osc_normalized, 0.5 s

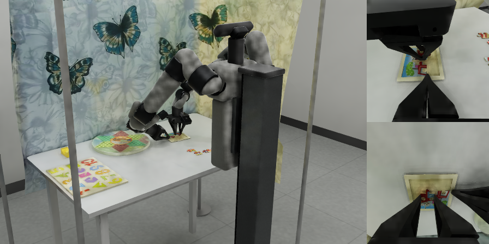R 461 -105 27, -1 0 -100, 19 98 0, 27. L 461 -41 16, -14 -82 -55, -98 21 -6, 0. Camera -1113 1165 818, 72 -60 -34, -64 -77 0

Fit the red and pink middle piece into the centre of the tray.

[0.006, 0.002, -0.009, 0.000, 0.000, 0.000, 0.52, -0.002, 0.003, 0.000, -0.005, 0.006, 0.002, 1.00]
